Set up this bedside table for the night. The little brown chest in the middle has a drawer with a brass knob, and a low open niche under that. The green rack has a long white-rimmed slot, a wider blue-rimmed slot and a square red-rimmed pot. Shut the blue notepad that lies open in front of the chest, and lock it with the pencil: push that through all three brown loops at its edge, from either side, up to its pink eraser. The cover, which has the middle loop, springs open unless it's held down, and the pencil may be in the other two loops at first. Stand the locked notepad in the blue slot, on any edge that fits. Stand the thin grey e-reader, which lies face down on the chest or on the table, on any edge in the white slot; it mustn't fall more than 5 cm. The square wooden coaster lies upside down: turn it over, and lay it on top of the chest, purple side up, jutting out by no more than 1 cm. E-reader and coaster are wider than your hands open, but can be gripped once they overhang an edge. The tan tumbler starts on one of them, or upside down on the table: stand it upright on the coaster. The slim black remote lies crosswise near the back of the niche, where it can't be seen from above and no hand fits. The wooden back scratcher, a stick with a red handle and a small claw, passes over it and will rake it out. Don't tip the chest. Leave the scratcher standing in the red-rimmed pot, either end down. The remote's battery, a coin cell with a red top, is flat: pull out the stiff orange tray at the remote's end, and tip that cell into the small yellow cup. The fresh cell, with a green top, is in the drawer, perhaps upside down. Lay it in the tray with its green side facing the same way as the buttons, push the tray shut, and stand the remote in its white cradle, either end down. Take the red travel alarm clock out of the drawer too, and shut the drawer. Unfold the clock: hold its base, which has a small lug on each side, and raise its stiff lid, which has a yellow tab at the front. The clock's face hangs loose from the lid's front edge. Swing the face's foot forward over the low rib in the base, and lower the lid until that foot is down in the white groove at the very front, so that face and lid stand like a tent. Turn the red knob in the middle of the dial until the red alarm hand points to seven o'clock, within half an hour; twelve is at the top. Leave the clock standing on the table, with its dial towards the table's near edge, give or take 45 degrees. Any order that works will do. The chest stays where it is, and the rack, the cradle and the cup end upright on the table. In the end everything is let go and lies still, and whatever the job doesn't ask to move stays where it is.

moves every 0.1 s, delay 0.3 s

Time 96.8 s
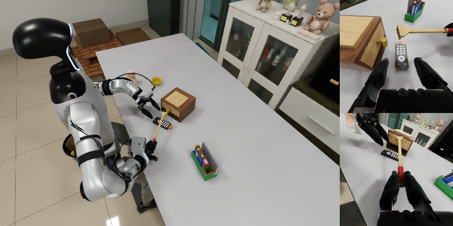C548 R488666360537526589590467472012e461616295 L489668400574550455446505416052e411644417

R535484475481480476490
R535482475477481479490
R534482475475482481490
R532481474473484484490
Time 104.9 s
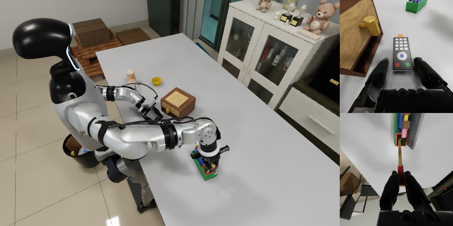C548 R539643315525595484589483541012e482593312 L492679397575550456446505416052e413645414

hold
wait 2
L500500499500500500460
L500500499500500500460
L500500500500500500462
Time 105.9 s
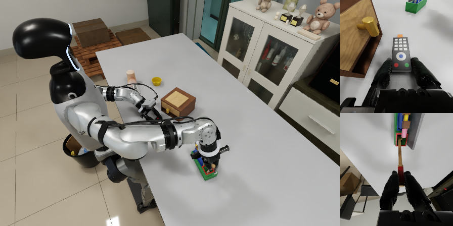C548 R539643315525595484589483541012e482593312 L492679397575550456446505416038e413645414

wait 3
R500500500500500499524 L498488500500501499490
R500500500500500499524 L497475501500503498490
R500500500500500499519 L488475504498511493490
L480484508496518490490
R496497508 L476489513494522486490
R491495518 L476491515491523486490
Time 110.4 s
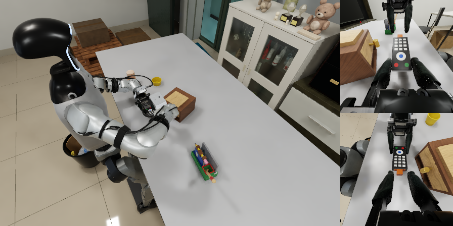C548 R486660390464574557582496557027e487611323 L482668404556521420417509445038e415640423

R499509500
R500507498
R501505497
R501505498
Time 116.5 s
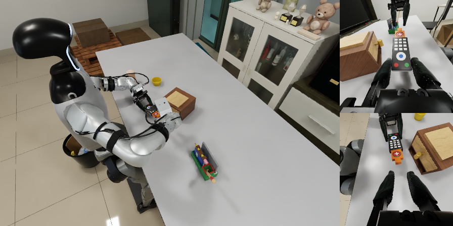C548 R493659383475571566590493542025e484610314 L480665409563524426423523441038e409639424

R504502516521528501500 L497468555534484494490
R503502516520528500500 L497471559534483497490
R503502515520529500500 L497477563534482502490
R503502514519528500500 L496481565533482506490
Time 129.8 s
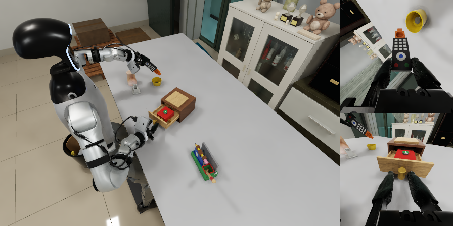C548 R486666388549521585587497451027e459634305 L473643478572557540432570523038e396614439

R490478486493493500500
R493471494487487500500
R498471501479482502500
R499474506477481504500
R503479509476480505500
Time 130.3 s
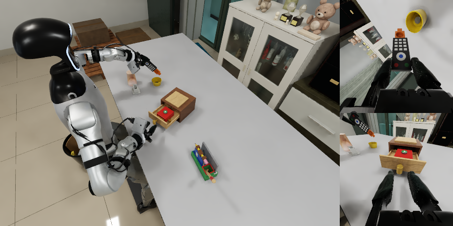C548 R485663383545526585589493455027e461628301 L473643478572557540432570523038e396614439

R506485509475480507500
R514492511475480509500
R522498512475481509500
R533509512476481509500
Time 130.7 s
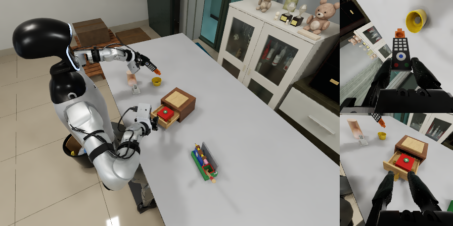C548 R486653385525549583597485480027e473613302 L473643478572557540432570523038e396614439

R539517511476480508500
R541525501477479503500
R540527493478479499500
R528517491486486497500
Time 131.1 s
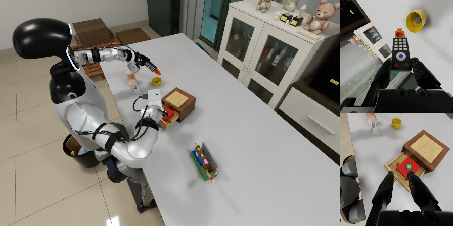C548 R490652391495571570599494513027e484608315 L473643478572557540432570523038e396614439

R518506495494494497500
R510496498
R507493503502500497500
R507493504502501497500
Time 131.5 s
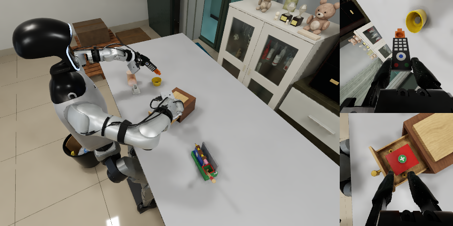C548 R499661388479584549594502535027e489608328 L473643478572557540432570523038e396614439

R507493504502501497500
R506493504
R505494503
R503496502
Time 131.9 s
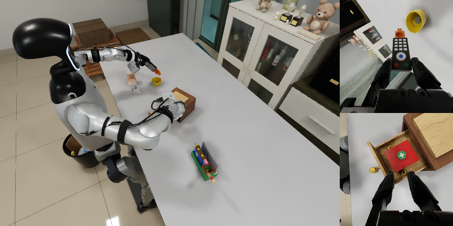C548 R499662388479585549593502536027e489608328 L473643478572557540432570523038e396614439

R502498501
hold
hold
hold
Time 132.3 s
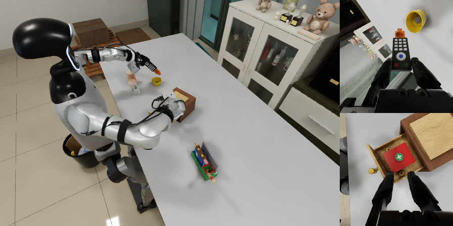C548 R500660389481585550593500536027e489607328 L473643478572557540432570523038e396614439

hold
R495490505505512498500
R491481510511523495500
R484482513514530498500
R484487515515531500500
R489493514514533502500
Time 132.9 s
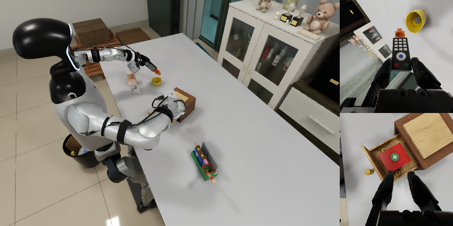C548 R502658390490583554596495527027e489608327 L473643478572557540432570523038e396614439

R491496513514533504500
R494497510512534504500
R497496507511535503500
R497496504507523502500
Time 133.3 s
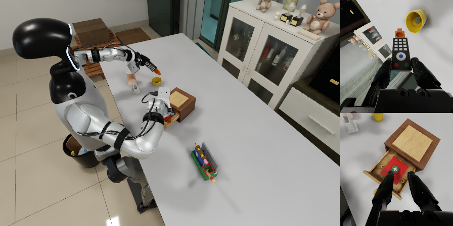C548 R499656395515573566599492487027e486615323 L473643478572557540432570523038e396614439

R497498501504510502500e494514505
R498500499e497506501
R495502500
R495502500
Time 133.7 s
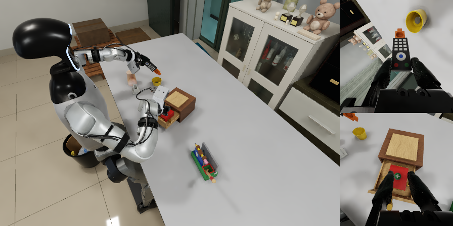C548 R499654399537566565588497453027e483625326 L473643478572557540432570523038e396614439

R495503500
R495503500
R496502501
R497501501
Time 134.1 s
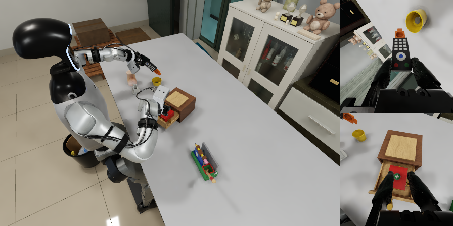C548 R499654399537566565588498452027e482626326 L473643478572557540432570523038e396614439

hold
hold
hold
R500503500
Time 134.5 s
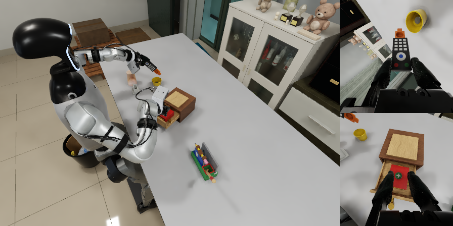C548 R498654399536566566588499453027e482627326 L473643478572557540432570523038e396614439

R500506501
R501507501
R502507501
R502508500
R502507501
R502507501
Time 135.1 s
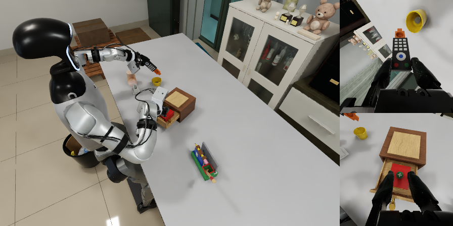C548 R497656399535567566588499453027e481628326 L473643478572557540432570523038e396614439

R502507501
R502506501
R502507501
R503508501
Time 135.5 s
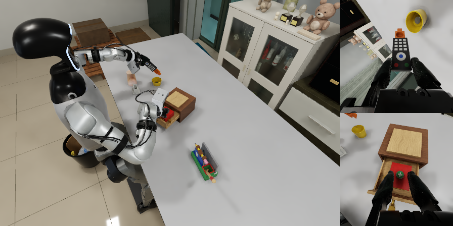C548 R497658399536567566588499453027e481629326 L473643478572557540432570523038e396614439

R502506500
R502506501
R502507501
R502506501
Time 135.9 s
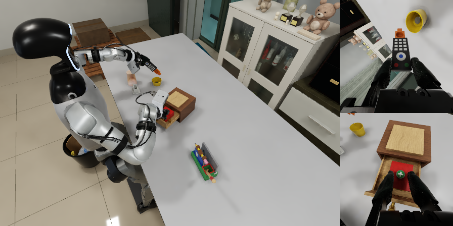C548 R498661400536567566588499453027e480630326 L473643478572557540432570523038e396614439

R502503500
hold
hold
hold
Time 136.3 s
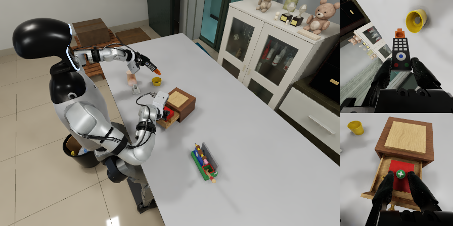C548 R498663400536567565588499453027e479630326 L473643478572557540432570523038e396614439

hold
R501501500499501500472
R501500500499500500472
R500501500499500500481
R500500499499500500481
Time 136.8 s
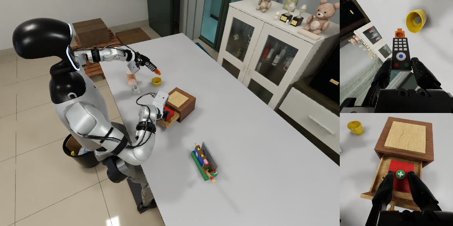C548 R498663400536567565588499453023e479630326 L473643478572557540432570523038e396614439

R501500499500500500481
hold
hold
hold
hold
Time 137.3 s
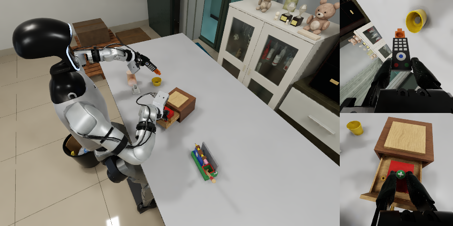C548 R498663400536567565588499453019e479630326 L473643478572557540432570523038e396614439

R500487499 L500500484490503507490
R500473500 L500499467480506513490
R500461492500494499490 L502499450472508516490
R500458483499487499490 L502501444469508515490
R498461475497478495490 L502502440468507514490
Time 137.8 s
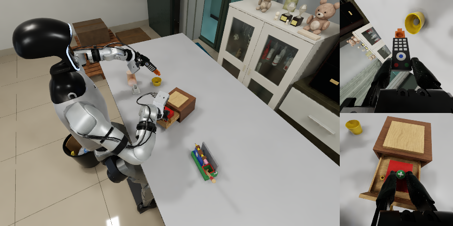C548 R499661399537567564588498452019e480629325 L473643475570562536429568520038e397613439

R492463477497471493490 L502505437467507514490
R487468478497467491490 L503505434466507513490
R486470480497467490490 L504506434466507513490
R480481477499467497490 L506506433466506513490
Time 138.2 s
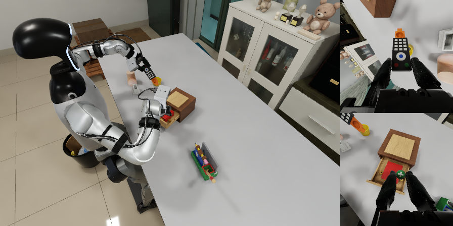C548 R499648392528569567595493468019e484619320 L474642457560580506420560504038e401611441

R477490474501467504490 L508506433466506513490
R483503479502476506490 L510506434466506513490
R491509489503485505490 L512507435467506513490
R498508497503494502490 L514508438467505514490e531512491
